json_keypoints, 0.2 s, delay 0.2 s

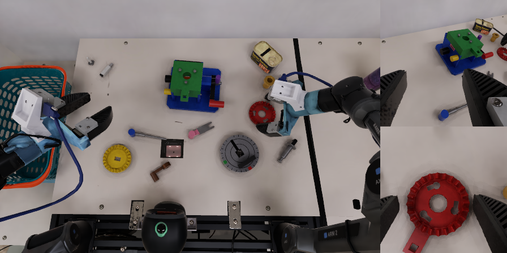R 355 -253 28, 16 48 -86, 94 -35 -2, 91. L 308 202 194, 70 -56 -44, -53 -83 19, 66. Camera 109 -27 685, 29 1 -96, 1 -100 -1
{"right": {"points": [335.2, -309.8, 131.6, 302.6, -233.4, 28.7, 406.6, -271.7, 27.0]}, "left": {"points": [223.4, 268.4, 247.0, 285.0, 166.1, 202.2, 330.8, 237.5, 185.6]}}

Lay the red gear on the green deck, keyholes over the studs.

{"right": {"points": [336.9, -304.8, 122.3, 304.0, -229.0, 18.9, 409.1, -266.7, 18.1]}, "left": {"points": [223.5, 268.5, 246.9, 284.8, 165.8, 202.1, 331.1, 237.8, 185.5]}}
